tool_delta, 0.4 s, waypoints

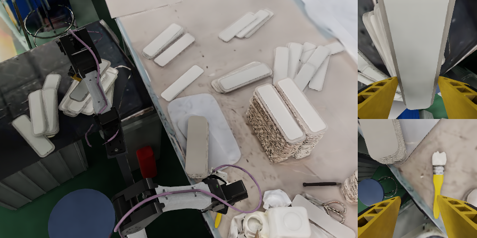R 107 1163 384, 2 93 35, 96 8 -26, 67. L -409 1202 929, 5 100 -3, 91 -6 -42, 75. Camera 1225, 0 85 52, 100 0 0

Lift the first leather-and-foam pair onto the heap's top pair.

R506529490492498496489 L489479550499500501497
